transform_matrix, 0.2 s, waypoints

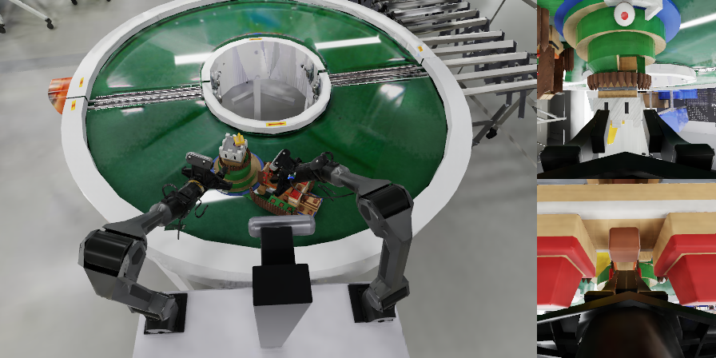R 400 -34 75, 36 60 -72, -85 53 2, 0. L 399 156 147, 84 -36 -41, 40 91 2, 36. Camera -181 28 920, 57 -4 -82, -5 -100 1
right matrix: -0.392 -0.848 0.356 0.400 -0.603 0.529 0.597 -0.034 -0.695 0.019 -0.719 0.075; gripper: 0.000
left matrix: -0.365 0.405 0.839 0.399 0.178 0.914 -0.364 0.156 -0.914 0.017 -0.406 0.147; gripper: 0.036

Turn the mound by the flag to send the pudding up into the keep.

right matrix: -0.374 -0.849 0.374 0.404 -0.604 0.529 0.597 -0.031 -0.704 -0.002 -0.710 0.080
left matrix: -0.357 0.396 0.846 0.408 0.158 0.918 -0.364 0.142 -0.921 0.004 -0.390 0.190; gripper: 0.037
